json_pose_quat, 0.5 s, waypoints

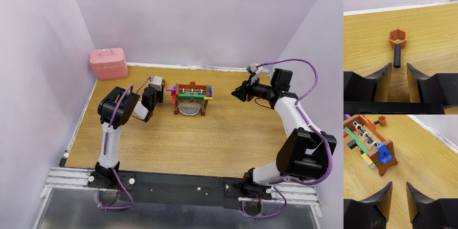R 396 -243 204, 61 70 -37, 75 -66 0, 29. L 508 135 38, 96 -20 -20, -20 -98 0, 30. Camera -171 36 843, 54 2 -84, 6 -100 2
{"right": {"position": [0.396, -0.243, 0.204], "rotation": [0.232, -0.754, -0.343, -0.510], "gripper": 0.029}, "left": {"position": [0.508, 0.135, 0.038], "rotation": [0.063, 0.769, -0.079, 0.631], "gripper": 0.030}}

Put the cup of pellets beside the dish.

{"right": {"position": [0.396, -0.244, 0.203], "rotation": [0.231, -0.755, -0.342, -0.510], "gripper": 0.030}, "left": {"position": [0.525, 0.136, 0.031], "rotation": [0.061, 0.762, -0.074, 0.640]}}
